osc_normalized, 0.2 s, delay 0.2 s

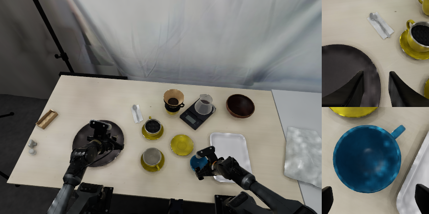R 154 -196 92, 23 15 -96, 45 -89 -4, 99. L 236 257 191, 72 -15 -67, -20 -98 0, 29. Camera -137 15 1023, 56 3 -83, 8 -100 2

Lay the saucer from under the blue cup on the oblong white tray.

[0.278, 0.007, 0.005, 0.234, 0.170, -0.188, -1.00, 0.000, 0.000, 0.000, 0.000, 0.000, 0.000, 0.40]
